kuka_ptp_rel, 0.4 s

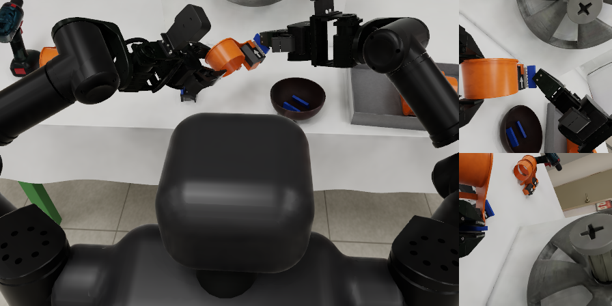R joints -72 -39 48 -91 -90 51 -6, 620 -57 168, 62 72 -32, 69 -69 -21, 6. L joints -80 53 -59 -122 74 56 9, 536 57 152, 70 -57 -42, -71 -55 -44, 47. Camera -216 -22 685, 68 5 -74, 5 -100 -2

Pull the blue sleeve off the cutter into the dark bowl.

R: PTP_REL {A1 -4.29, A2 -2.41, A3 -0.78, A4 1.46, A5 -3.46, A6 7.04, A7 1.78}
R: GRIP(0.0)
L: PTP_REL {A1 0.77, A2 2.78, A3 -0.54, A4 0.30, A5 -3.10, A6 -2.35, A7 -3.98}
L: GRIP(2.9)
